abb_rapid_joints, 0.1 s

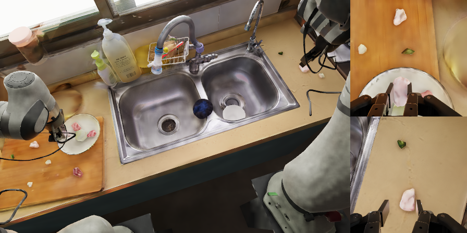R joints -1 23 -33 -133 47 151 -90, 438 -608 56, 19 5 -98, 26 -96 1, 47. L joints 15 9 -1 -145 38 155 -100, 458 431 73, 5 27 -96, 98 -20 -1, 24. Camera -4 -2 807, 46 -2 -89, -28 -95 -12
T_ROB_R: MoveAbsJ [-1.0,22.8,-33.4,-132.6,46.8,151.2,-89.6], vmax, fine, tool0;
T_ROB_R: g_MoveTo 46.6;
T_ROB_L: MoveAbsJ [14.6,9.4,-1.0,-144.6,37.7,155.1,-100.1], vmax, fine, tool0;
T_ROB_L: g_MoveTo 24.5;

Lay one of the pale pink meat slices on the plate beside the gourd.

T_ROB_R: MoveAbsJ [-3.0,25.1,-31.9,-130.9,49.9,151.1,-91.4], vmax, fine, tool0;
T_ROB_R: g_MoveTo 46.4;
T_ROB_L: g_MoveTo 0.0;
